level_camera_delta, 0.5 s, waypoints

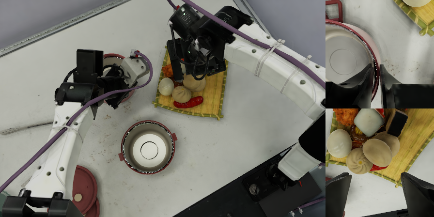R 96 648 282, -5 97 25, 98 0 21, 76. L -103 715 250, 48 79 40, 61 3 -79, 9. Camera 775, 1 96 27, 100 -1 0

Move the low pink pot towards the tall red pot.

R500500500500500500501 L513505492498507495531
